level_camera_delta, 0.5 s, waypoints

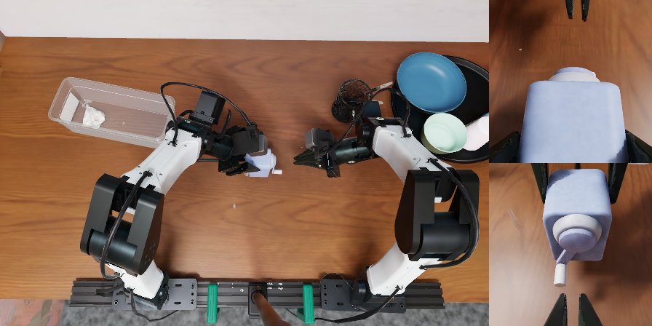R 143 786 280, -87 49 -2, 0 5 100, 6. L 33 786 286, 74 67 -2, -2 -1 -100, 57. Camera 895, 1 94 33, 100 -1 0

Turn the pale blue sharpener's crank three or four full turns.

R498485506504500503499 L502500501501501498459
